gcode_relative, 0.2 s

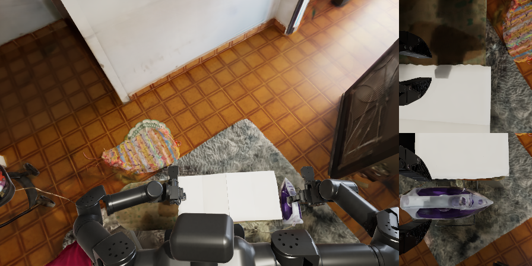R 220 -481 129, 0 0 -100, -4 -100 0, 69. L 272 125 74, 0 0 -100, 2 -100 0, 36. Camera 68 -5 1410, 40 0 -92, -5 -100 -2

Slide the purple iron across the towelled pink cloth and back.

T1 G91 G1 X0.7 Y-1.4 Z-10.6 A0.0 B0.0 C0.0 S70.0
T2 G91 G1 X0.0 Y0.0 Z0.0 A0.0 B0.0 C0.0 S36.4
